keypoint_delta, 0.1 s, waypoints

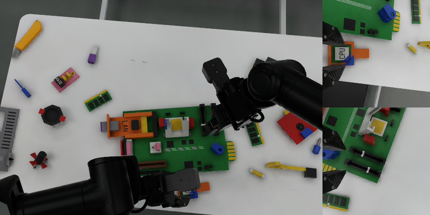R 160 1064 288, -6 100 3, 91 4 42, 38. L 62 1116 118, 49 87 7, 15 0 -99, 36. Camera 1158, 0 95 31, 100 0 0

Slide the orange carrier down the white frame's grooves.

R499495488496500494499501508 L489476504502499497500499506
